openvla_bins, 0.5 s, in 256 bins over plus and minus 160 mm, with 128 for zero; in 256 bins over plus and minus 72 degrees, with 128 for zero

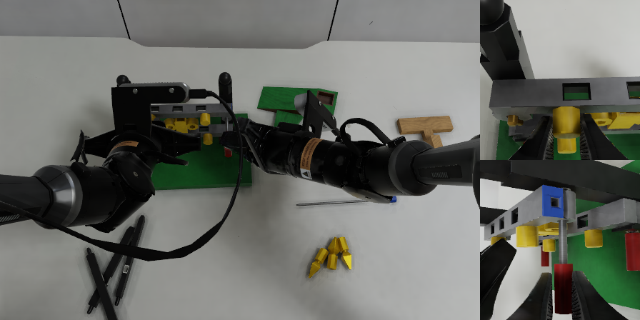R -11 -28 679, -78 -19 60, 51 39 77, 10. L -137 -52 686, -2 -39 92, 100 -2 1, 15. Camera 700, 0 -47 -89

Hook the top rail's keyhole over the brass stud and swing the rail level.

128 121 132 128 128 128 0 128 128 128 128 128 128 0
